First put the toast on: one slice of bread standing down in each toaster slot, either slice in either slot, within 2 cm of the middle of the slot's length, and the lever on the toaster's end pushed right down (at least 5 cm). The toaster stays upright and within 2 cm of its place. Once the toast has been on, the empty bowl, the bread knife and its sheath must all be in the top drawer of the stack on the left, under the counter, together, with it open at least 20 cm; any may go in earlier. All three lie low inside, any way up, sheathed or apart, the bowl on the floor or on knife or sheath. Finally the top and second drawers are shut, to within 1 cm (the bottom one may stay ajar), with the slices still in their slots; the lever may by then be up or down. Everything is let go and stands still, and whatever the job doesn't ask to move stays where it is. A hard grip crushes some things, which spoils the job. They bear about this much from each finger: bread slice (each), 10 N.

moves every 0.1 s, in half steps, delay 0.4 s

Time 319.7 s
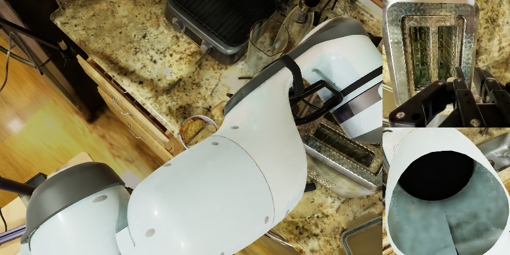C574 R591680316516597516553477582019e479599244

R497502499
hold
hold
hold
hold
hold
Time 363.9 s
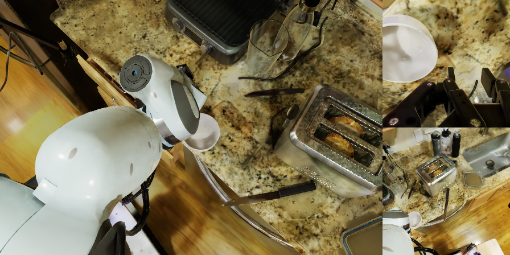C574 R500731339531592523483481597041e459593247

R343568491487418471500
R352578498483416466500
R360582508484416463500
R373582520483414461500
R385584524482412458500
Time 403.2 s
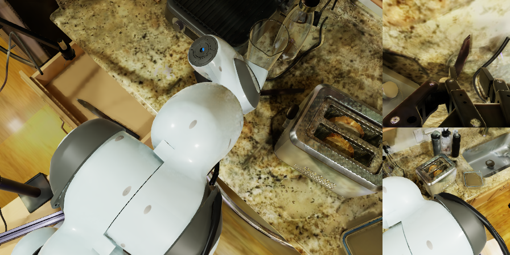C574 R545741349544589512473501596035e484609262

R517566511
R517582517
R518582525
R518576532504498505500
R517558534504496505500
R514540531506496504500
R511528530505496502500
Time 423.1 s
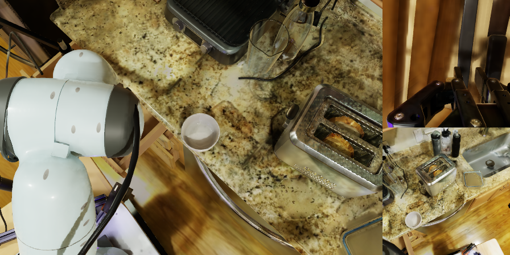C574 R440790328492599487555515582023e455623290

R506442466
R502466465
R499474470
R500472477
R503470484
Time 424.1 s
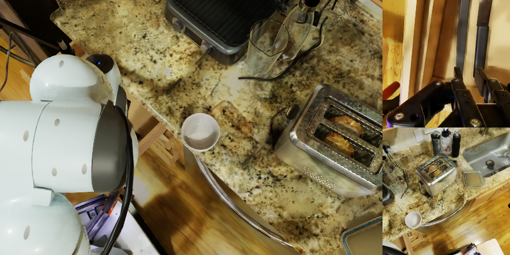C574 R442769328492599486555517582023e456608277

R499508503
R500508504
R500508504
R500508504
R500508504
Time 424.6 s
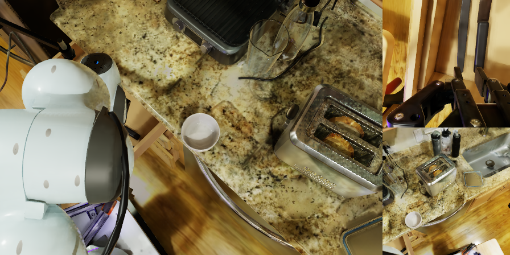C574 R442766327492599486555516582023e456605273

R500508504
R500508504
R500508504
R527478486502476506500
R556446466505450509500
R583414454506432511508
R601384440508424510508
R606358441508418505513
R603346446510416503506
R596344459510416498505
R593348473511416496500
R589370487512416491500
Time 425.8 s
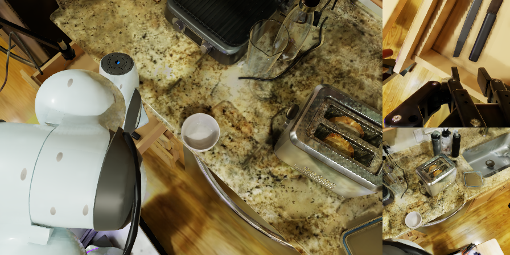C574 R453759324488598486521517596031e459601265

R589392498511416489500
R588430505508416488500
R590460511506418487500
R589494509503424484500
R585516510503428484500
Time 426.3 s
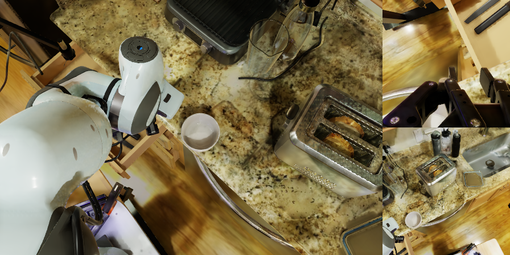C574 R472734322493599488465509593036e450592245

R575542512501436487500
R566562511500444489500
R546552508499462492500
R529536508500480496500
R516514509500490496500
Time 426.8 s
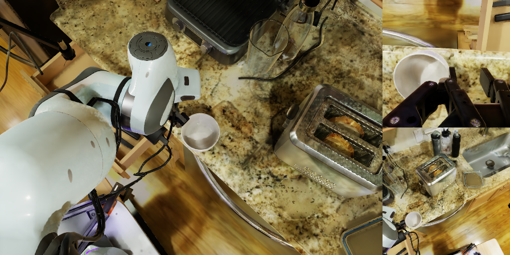C574 R486729323505600492424509564036e449591241

R514498510500494496500
R514492510500496494500
R514492508500496494500
R510496505
R507498502
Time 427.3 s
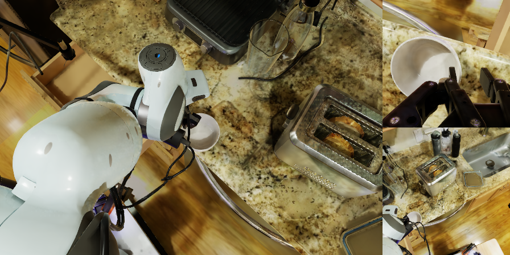C574 R492737323508599493414510549036e456593247

R504500499
hold
hold
hold
hold
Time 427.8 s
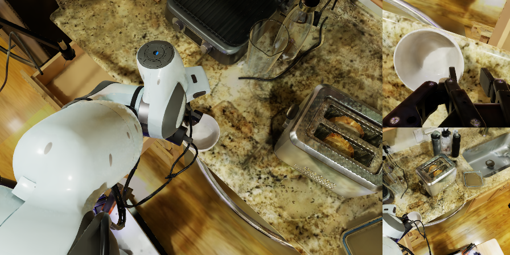C574 R493736324510599494412512547036e456593247

R503526497
R505552496
R507568495
R504576500
R501556504
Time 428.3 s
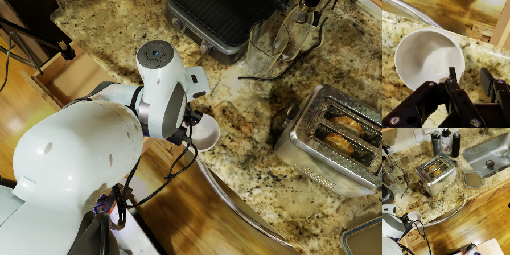C574 R494736324511599494413513548036e457593247

R498532507
R500512511
R500500511
R499496509
R498498505
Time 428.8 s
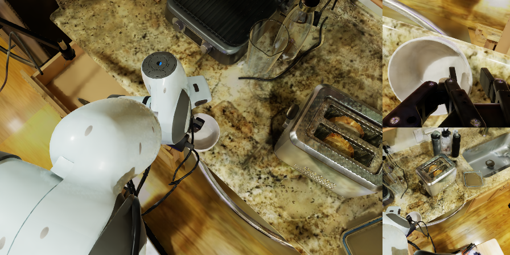C574 R495746322511599492413514548036e462596253

R497498503504500500464
R496500501502500499464
R497500499502500499465
R497500497500500500480
R496500495500500500495
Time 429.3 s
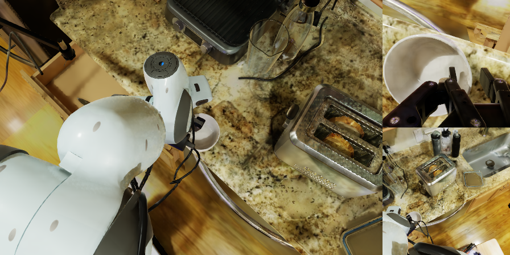C574 R495747324511599493413513548036e464596254

R496500495500500500495
R496500495500500500495
R496500495
R496500495
R496500495
R496500495
R496500495
R497500497
R497500497
R497500497
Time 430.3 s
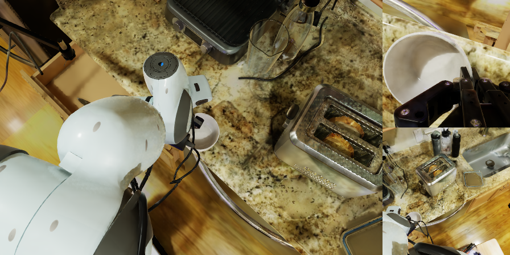C574 R495747324511599494413513548006e463596254

R499500496
R499500496
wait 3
R499476498
R499452498
R471440492499498479495
R444430489496492456495
R406448484496484439495
R380468477496480433495
R373492475497472441495
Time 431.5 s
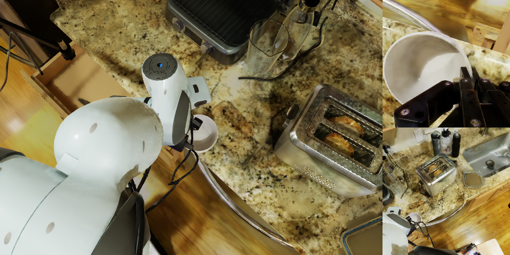C574 R494746323511599493413513548006e462596253

R377508480494468451495
R383522491494460466495
R385536501489456476495
R380554511483450489495
R374568518478444500495
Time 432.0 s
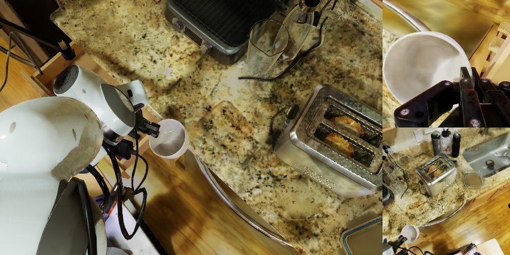C574 R472745316545589492418544536006e451593251

R380570533476438511495
R389568546474436521495
R408560563474432527495
R424552576474430533495
R445542587478430538495
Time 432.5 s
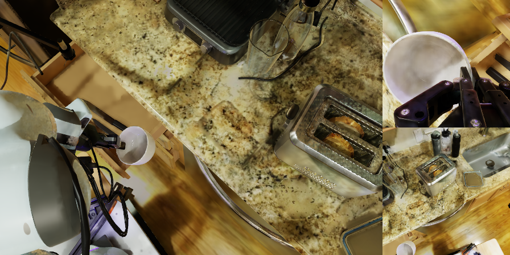C574 R449753310556583502417556505006e446596259

R463536595481430541495
R486528604484434542495
R499522610486438542495
R512528611490448536495
R521534612495458532495
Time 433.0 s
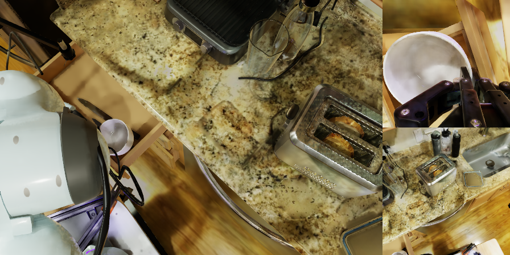C574 R432763315538592508417538459006e450602269

R528556601498474522495
R529572594499486515495
R526580584502492510495
R522578580503494507495
R515570569504496505495
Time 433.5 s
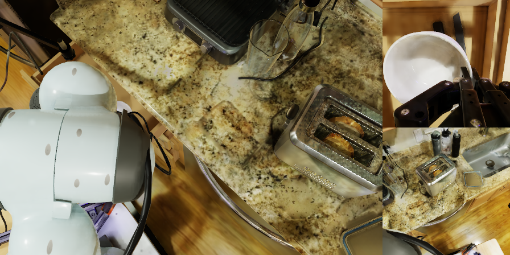C574 R435767327514599508431516430006e462608275

R511558562506496504495
R503546554506498504495
R501538549507500502495
R502526544507500502494
R502526538
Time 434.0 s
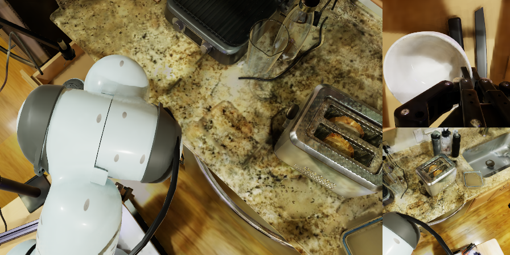C574 R440780334510599507433511426006e470620284

R500524534
R500520534
R501512536
R504506539
R505502535
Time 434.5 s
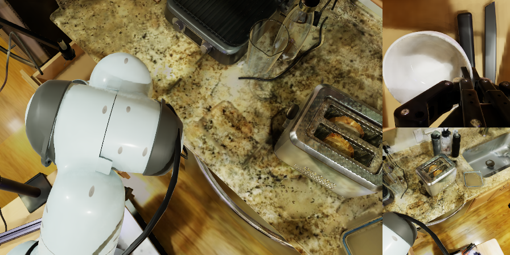C574 R440784336510599508434512426006e470624287

R502500523
R502500510
hold
R500498496
R500498496
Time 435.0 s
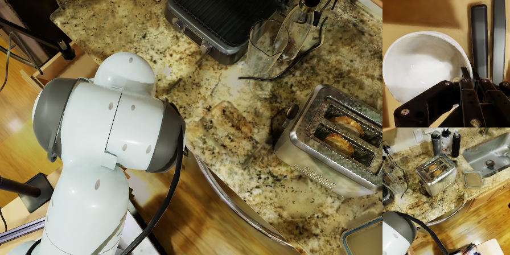C574 R440786340509599509434513426006e471627289

R500498496
R500498496
R500498496
R500498496
R500498496
R500498496
R499498496
R499498496
R499498496
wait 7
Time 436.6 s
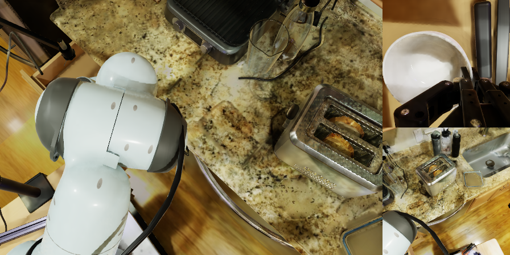C574 R440787341508599510434513426006e472627289

R503498501499500498516
R503498501499500498516
R503498501499500498516
R503498501499500498507
R504498500
R504498500
R504498500
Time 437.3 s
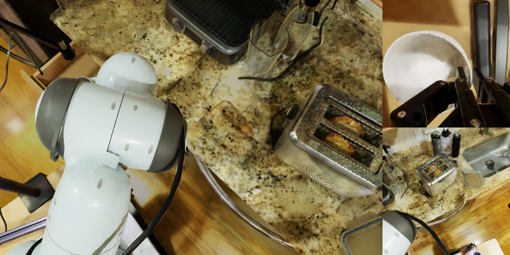C574 R440787341508599510434512426019e472627289

hold
hold
hold
hold
R497486497
R496470495
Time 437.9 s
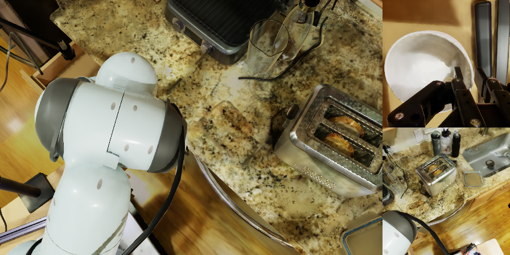C574 R440786341508599510434513426022e472627289

R498456494
R499448492
R487414477501506502500
R473384463501512504500
R440392437505540509491
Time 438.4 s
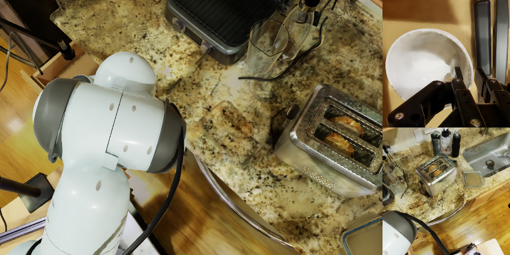C574 R440785341508599509433512426022e471625288

R418410418509564514492
R401440407511580517484
R420464430508564516492
R420474442510560515493
R440482467509548514500
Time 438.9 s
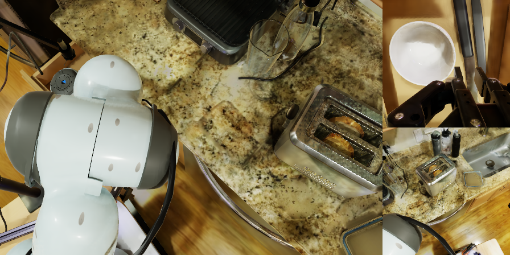C574 R433770337506599509425510435019e468614279

R433482465511554517494
R446484476509542514494
R437482468510548515494
R448482475509540514500
R463490486508526510500
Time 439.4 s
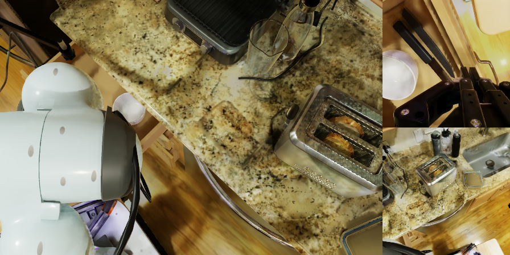C574 R418764322502599511404505472006e457606273

R480496497507512508500
R491510505505506507500
R495524508504504505500
R492560514502502506500
R489596515500500506500
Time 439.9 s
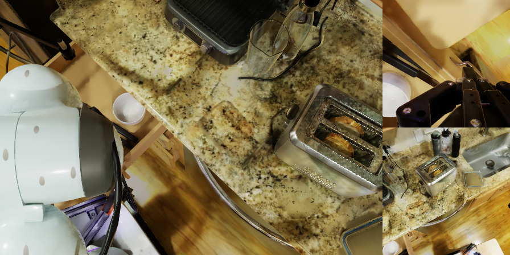C574 R409763316500599515400500496000e452605272

R483590517498500507500
R476576516495502508500
R483554523497502508500
R496532534498500507500
R511518541501502504500
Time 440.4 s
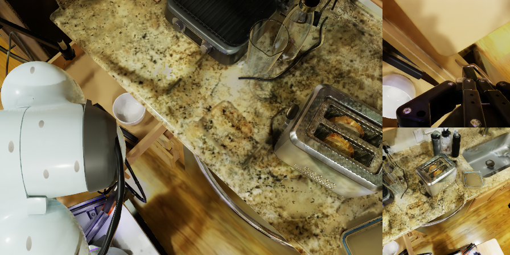C574 R411767315501598518400502497000e453607275

R519514544501504504500
R535516547501514497500
R547518551502524493500
R571526563508530486500
R592534572512534481500
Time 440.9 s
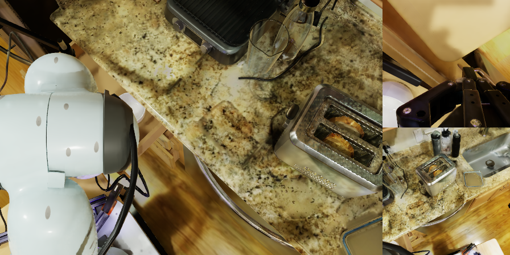C574 R412773319501599517400501500000e455613282

R603540579517538478500
R605546580517540478500
R600554584523538481500
R594558584526536484500
R587566589529534487500
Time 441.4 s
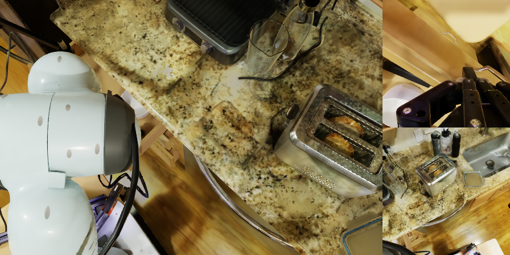C574 R421774325510598519401508514000e456613282

R580570592532532490500
R577574595535530491500
R575576596538528492500
R569572591534526494500
R565568587530522495500
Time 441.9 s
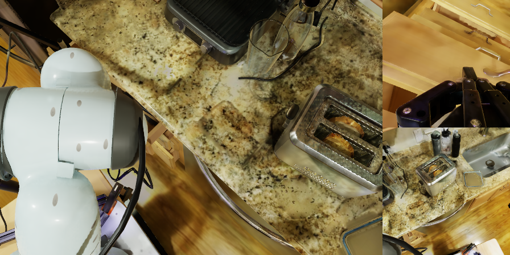C574 R439779336529591529409517539000e458618286

R555558578522514496500e534576538
R548548570515506499500e535566530
R530540551509502501500
R516534537508500503500
R505530526506500504500
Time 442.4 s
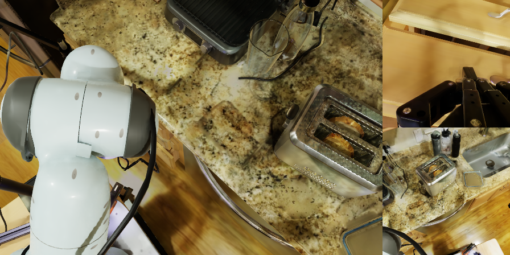C574 R452786349542581540419514556000e461627292

R499528520
R498528518
R498528518
R497528516
R501522513
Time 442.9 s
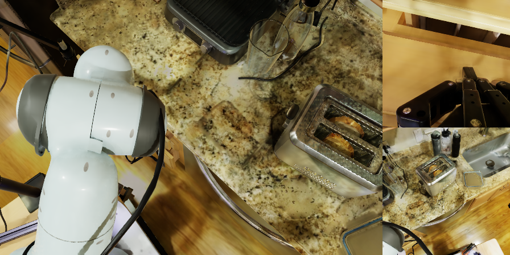C574 R457788355544579542420513559000e464631294

R502514510
R505504507
R507496506
R507492506
R507492506
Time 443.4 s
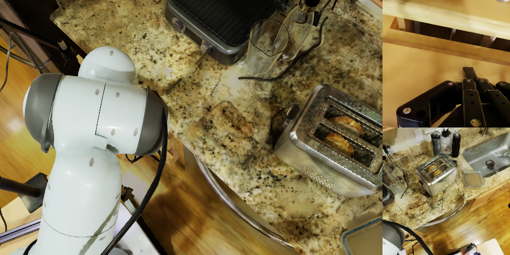C574 R456791356543579543420511559000e464634295

R507492506
R507492506
R507492506
R507492506
R507492506
R507492506
R475506473485502516500
R441520441470504533500
R430546428463504538500
R432564427465504532500
R450586446476502522500
R461604464483500513500
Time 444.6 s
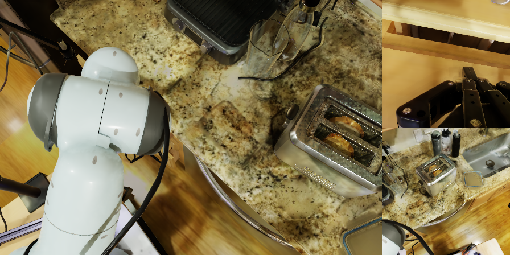C574 R455793356540582541420509559000e465636296

R469614475488498509500
R477618483491496505500
R482586486493496503500
R482552487494498502500
R488520496499498498500
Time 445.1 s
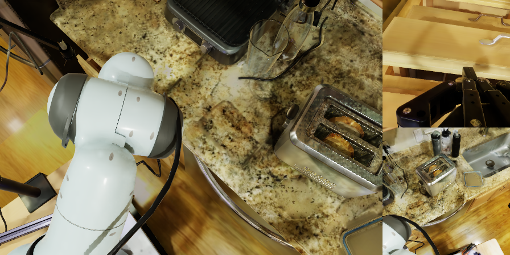C574 R449804348528591529421505561001e470642297

R497498503503496492500
R503488507507496489500
R507486512510496488500e486490503
R516484520513496484500e484492504
R523482526516498481500
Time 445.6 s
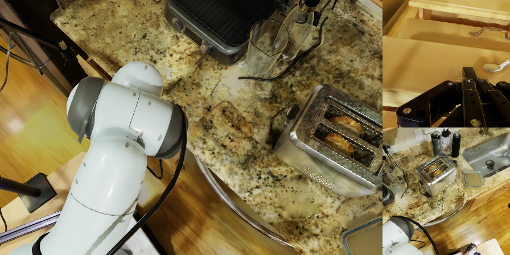C574 R449817349527592528421505561001e472655300

R527480531518498480500
R527480532520498480500
R517484523513498484500
R506488511507498491500e488496502
R504488509505498492500e492494501
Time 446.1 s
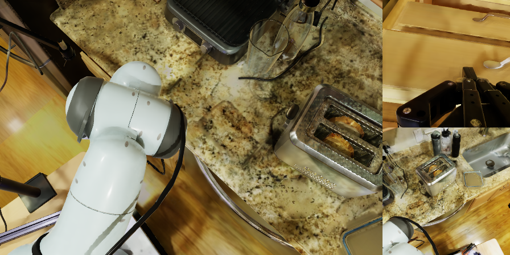C574 R453816353534588535421507561000e471656301

R504488509504498494500
R505488509504498494500
R505488507
R505486507
R505486507
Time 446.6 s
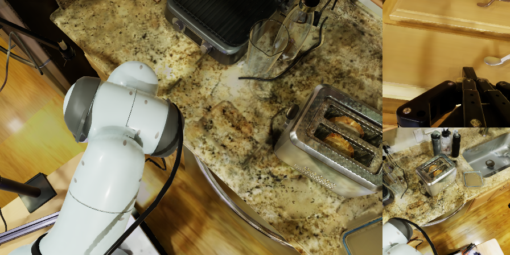C574 R455816355539583539421508561001e470656301

R505486507
R505486507
R505486507
R505486507
R505486507
R484466487495498504500
R466446466487498511500
R449404451475498520519
R441368430466498528519
R442334419460496530540
R446316414461496532527
R462356422472494521521e503358430
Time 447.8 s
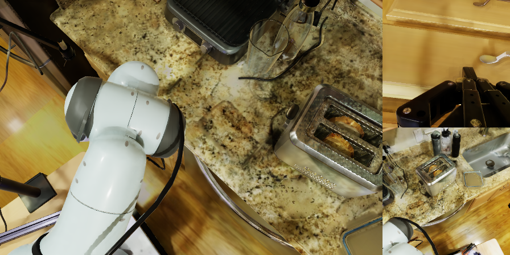C574 R453814356536585539421506561001e471654300

R476406432483494511509
R483454438489496504500
R479484444488498502500
R474492454491498504500
R475492462491498504500
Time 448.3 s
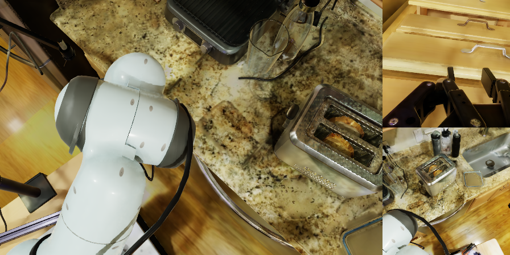C574 R445791351520595522420502560040e475635292

R480488471494498502500
R491486482
R499486492
R502488499
R503492501
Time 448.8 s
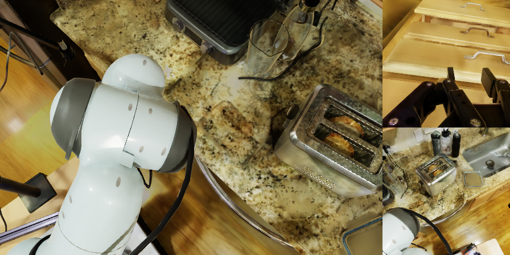C574 R443789346518597519420503560040e475631290

hold
hold
R501506502
R503506501
R501506502
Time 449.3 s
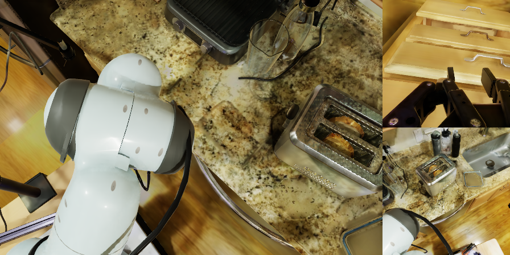C574 R443786344518597518419504559040e474629289

R499504503
R499504503
R497504503
R497504503
R497504503
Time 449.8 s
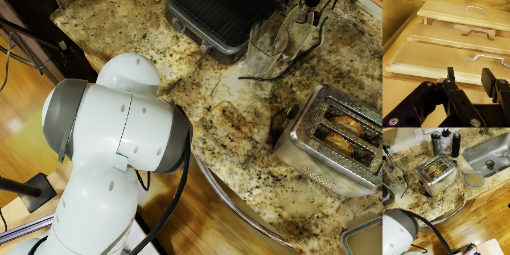C574 R443786344518597518419504559040e474628289

R499504503
R499504503
R499504503
R499504503
R499504503
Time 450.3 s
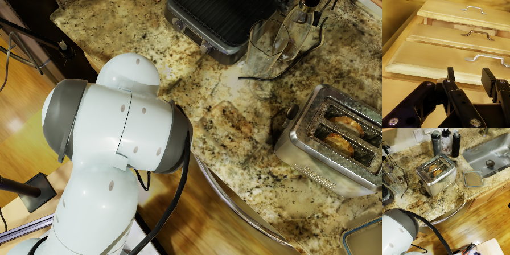C574 R443786344518597518419504559040e474628289

R499504503
R499504503
R498504501
R498504501
R498504501
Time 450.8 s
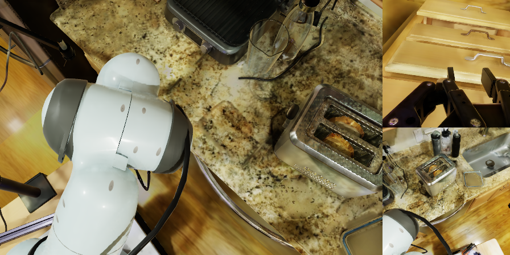C574 R443786344518597518420504559040e474628289

done
